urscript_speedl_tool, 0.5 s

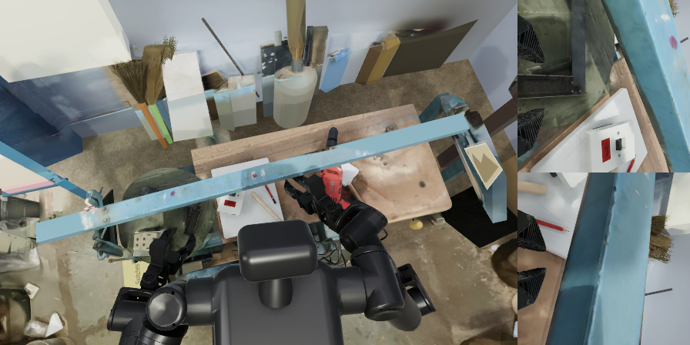R 103 1173 376, -46 59 66, 82 1 57, 20. L -267 1207 202, 21 62 76, 96 0 -26, 53. Camera 1287, -1 95 33, 100 1 0

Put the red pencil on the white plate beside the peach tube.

speedl(in_tool([0.002, 0.003, -0.002, -0.01, 0.00, 0.00]), a=5) # right
rq_move(198) # right
speedl(in_tool([0.000, 0.000, 0.000, 0.00, 0.00, 0.00]), a=5) # left
rq_move(110) # left
